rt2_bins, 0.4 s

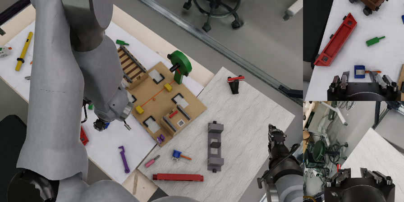R 517 -100 179, 68 33 -66, -43 -56 -71, 22. L 214 375 36, -6 27 -96, 98 21 0, 47. Camera 91 35 1016, 29 24 -93, 64 -77 0

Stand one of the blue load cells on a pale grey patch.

0 128 128 128 128 128 128 192 128 130 124 128 128 128 119
